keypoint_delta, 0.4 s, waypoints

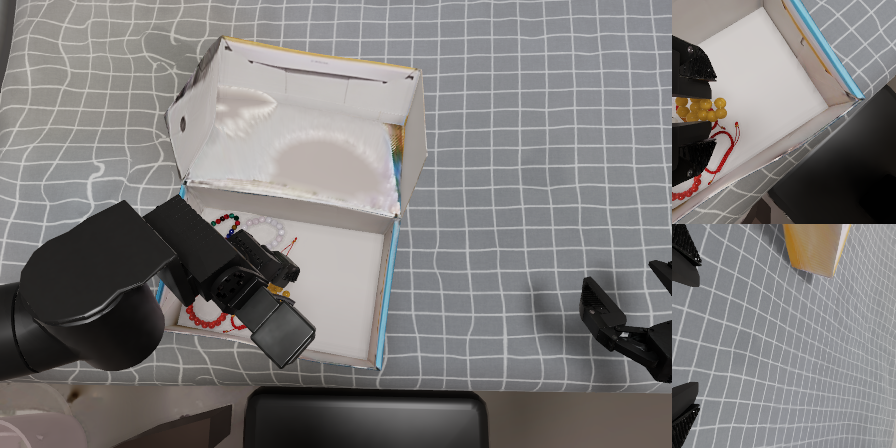R 354 668 77, -18 59 79, 97 -2 24, 82. L -120 661 44, 13 99 -9, -69 2 -73, 20. Camera 856, -5 98 20, 100 5 0

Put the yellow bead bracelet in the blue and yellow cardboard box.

L412555521499499507488500488
